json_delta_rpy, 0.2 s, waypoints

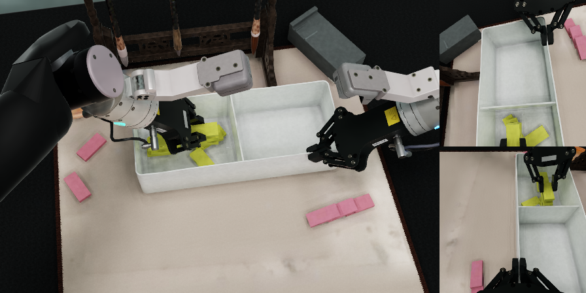R 490 -141 69, 0 76 -64, 100 0 0, 2. L 554 16 62, 16 -50 -85, -98 -1 -18, 19. Camera 161 35 804, 44 -6 -90, -13 -99 0

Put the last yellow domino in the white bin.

{"right": {"position": {"x": 0.1, "y": -0.2, "z": 0.0}, "rotation": {"roll": -0.1, "pitch": 0.0, "yaw": 0.1}, "grip": 0.00}, "left": {"position": {"x": 0.8, "y": -0.8, "z": 1.7}, "grip": 0.43}}
